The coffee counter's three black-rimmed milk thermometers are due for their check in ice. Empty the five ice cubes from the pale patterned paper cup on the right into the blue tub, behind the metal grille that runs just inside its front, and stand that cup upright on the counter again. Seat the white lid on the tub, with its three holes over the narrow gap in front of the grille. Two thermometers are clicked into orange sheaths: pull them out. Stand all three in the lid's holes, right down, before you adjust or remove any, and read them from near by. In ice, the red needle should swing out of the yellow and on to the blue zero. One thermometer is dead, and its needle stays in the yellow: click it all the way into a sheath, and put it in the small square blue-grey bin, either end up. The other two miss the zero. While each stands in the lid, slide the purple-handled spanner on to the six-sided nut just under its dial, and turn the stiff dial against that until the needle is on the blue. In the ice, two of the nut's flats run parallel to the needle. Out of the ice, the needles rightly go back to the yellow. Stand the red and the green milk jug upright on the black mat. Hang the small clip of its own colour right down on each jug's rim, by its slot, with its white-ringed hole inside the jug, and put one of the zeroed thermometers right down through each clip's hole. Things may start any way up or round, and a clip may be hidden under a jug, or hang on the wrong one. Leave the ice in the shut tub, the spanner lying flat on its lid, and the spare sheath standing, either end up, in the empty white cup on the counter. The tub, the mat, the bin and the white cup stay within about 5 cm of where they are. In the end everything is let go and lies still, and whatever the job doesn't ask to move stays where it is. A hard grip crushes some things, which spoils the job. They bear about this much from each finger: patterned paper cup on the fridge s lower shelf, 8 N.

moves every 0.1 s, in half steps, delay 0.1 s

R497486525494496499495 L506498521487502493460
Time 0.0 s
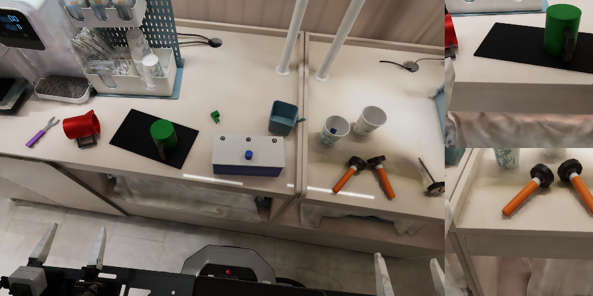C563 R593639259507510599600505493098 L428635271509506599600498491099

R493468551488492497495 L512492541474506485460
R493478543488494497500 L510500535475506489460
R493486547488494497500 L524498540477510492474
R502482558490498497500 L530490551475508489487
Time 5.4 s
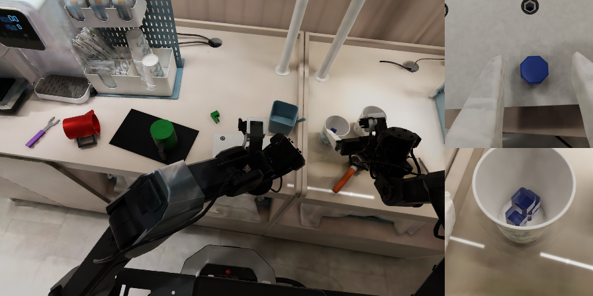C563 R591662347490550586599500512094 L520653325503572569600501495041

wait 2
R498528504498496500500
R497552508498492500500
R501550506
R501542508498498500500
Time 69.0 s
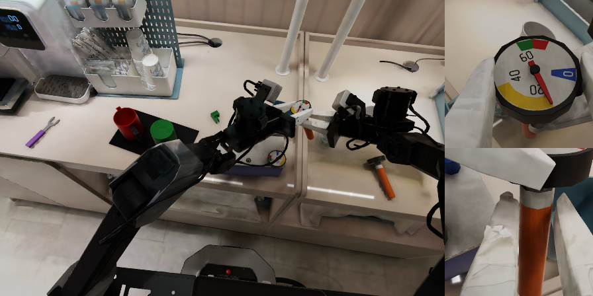C563 R553641342424542549550490586019 L551630344584514553553456427050

R532556495492506499490 L463418526509494493490
R523550491494504499490 L470432519508494495490
R539520504498508504490 L464462500509490505490
R558492516501514508490 L454482483509486513490
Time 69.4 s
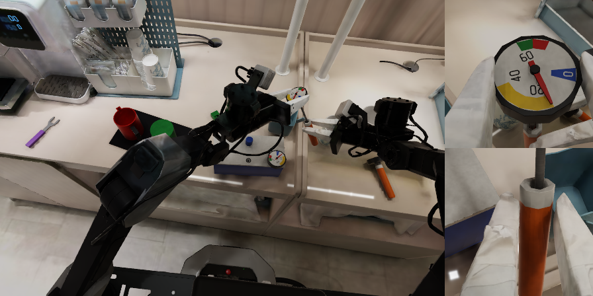C563 R558648341424543550551492585019 L547622347583512555554457428050

R573478526505520510490 L445492476510482519490
R586476531507524509490 L438506483506478521490
R577478528507520509490 L449506471504484518490
R569488525505518510490 L458498464506488517490
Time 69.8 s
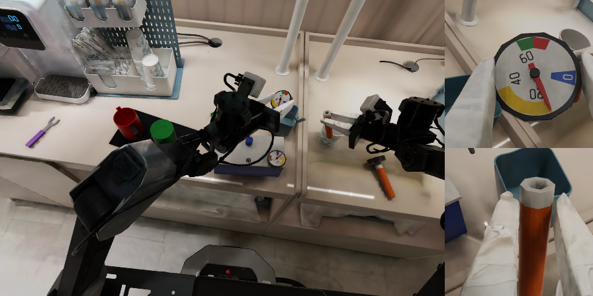C563 R572641347428533561563492578019 L535626343571523567571470436050

R569492527505518512490 L463488460508490515490
R573496528505520512490 L461488460508490515490
R573500528505520512490 L460492460508488515490
R571500527507518511490 L460494462508488515490
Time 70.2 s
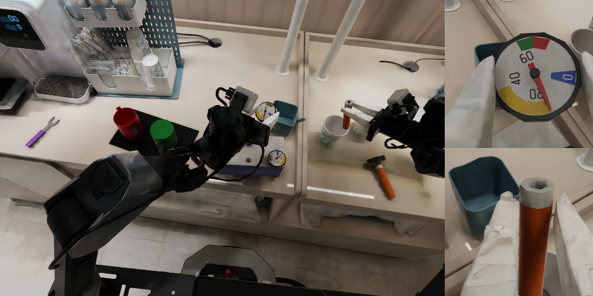C563 R585637352434523571572493569019 L526628337560529575580483442050

R573504528507518511490 L462494462508490515490
R575506528507520511490 L462494462508490515490
R576510530505520512490 L472494467507492511490
R576512530507520509490 L483496470507494507490
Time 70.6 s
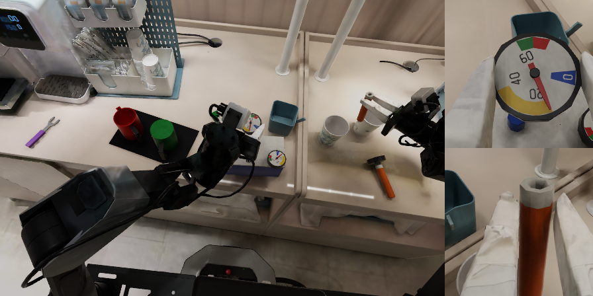C563 R599635357441513580580495560019 L518631331549534580586496449050

R571512529507520509490 L487498475507494505490
R550514519503514508490 L494492481504498504490
R540514516503510506490 L505492487
R540516516503510506490 L509492491
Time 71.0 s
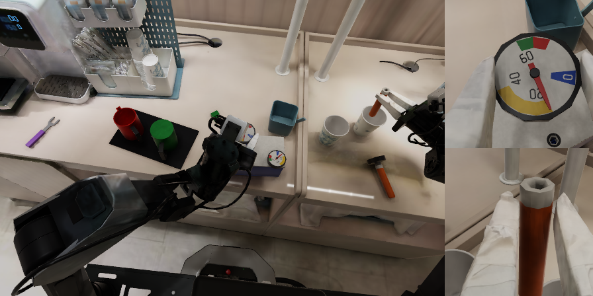C563 R609636361447506585585497553019 L516633328545535582588501452050

R540514516503512506490 L511496493
R534516512501510506490 L509500493
R525516509500508504490 L509500493
R523512510500506504490 L509496493
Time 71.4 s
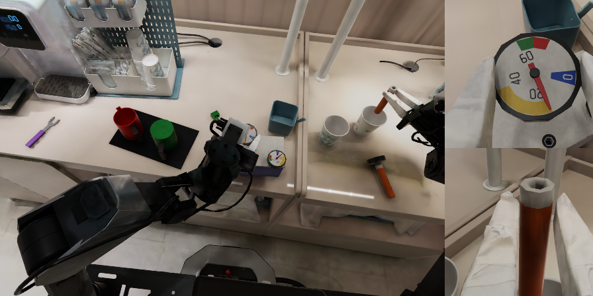C563 R614637363451503587587497549019 L517634327545534582588501452050

R523512508498506504490 L510494495
R523512508498506504490 L508494495
R521512508500506504490 L508494495
R519512508500508504490 L508494495
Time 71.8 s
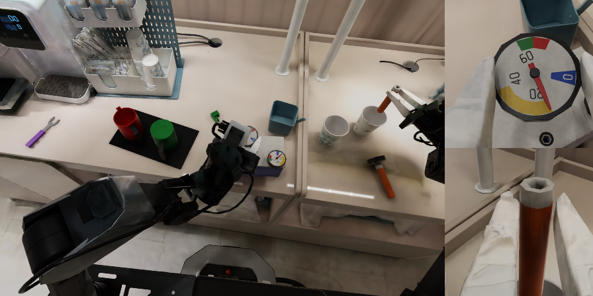C563 R617637364453500588588498547019 L518635326545534582588501452050

R515514506498506504490 L506492497
R508510503 L504490498
R506508501 L504486498
R506508501 L504486498
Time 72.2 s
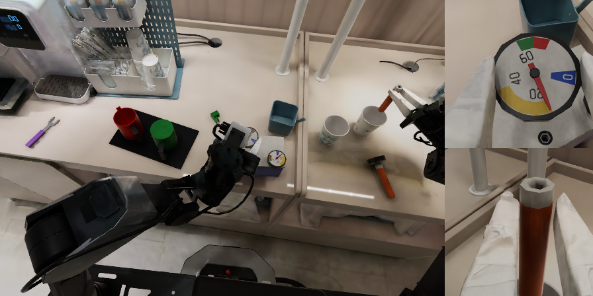C563 R618637365454500589589499546019 L518636326545534582588501452050

R506510501 L504486498
R506510501 L504490498
R504508502 L504494498
R502506502 L502494498
L500496498
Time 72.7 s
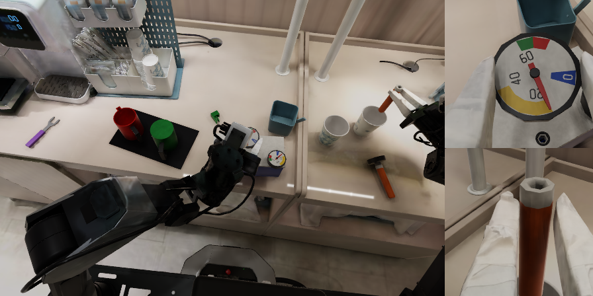C563 R619638365455500589589500545019 L519635326546534582587501451050

hold
hold
hold
hold
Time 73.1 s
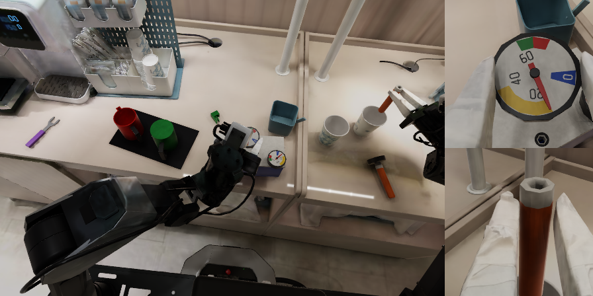C563 R619638365455500590590500545019 L519635326546534582587500451050

hold
L500496502488500505490
L500492502479500512490
L503482506479500514490
L503482506479500514490
L501490508478502516490
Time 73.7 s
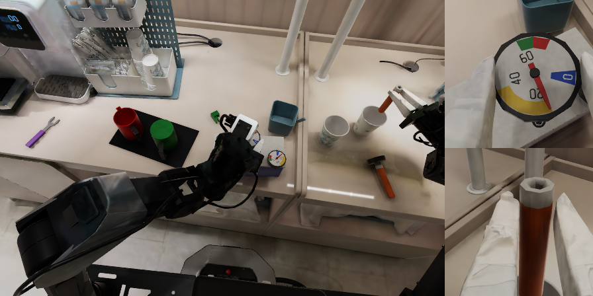C563 R619638365455500590590500545019 L519634325542551575587502451050

L501492508478502516490
L501496510487500509490
L501504508
L498510504
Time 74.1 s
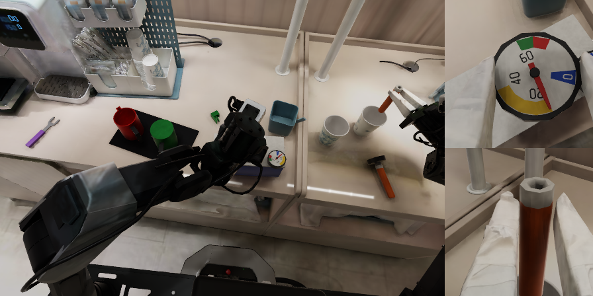C563 R619638365455500590590500545019 L519631325539560570586503449050

L496512504
L496508504
L496508504
L498506502
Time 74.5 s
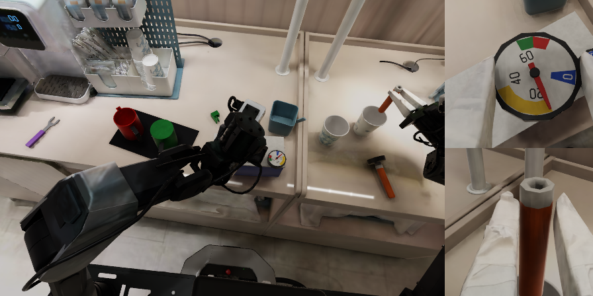C563 R619638365455500590590500545019 L519632326539560570586503449050

L500504502
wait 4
L504504498
L506510495
L507512493
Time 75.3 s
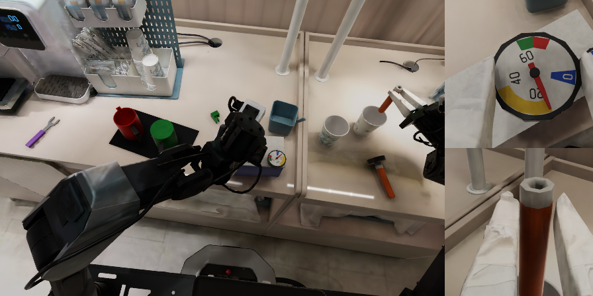C563 R619638365455500590590500545019 L519633326539561570586503450050

L509514491
L511514491
L509512491
L505506493
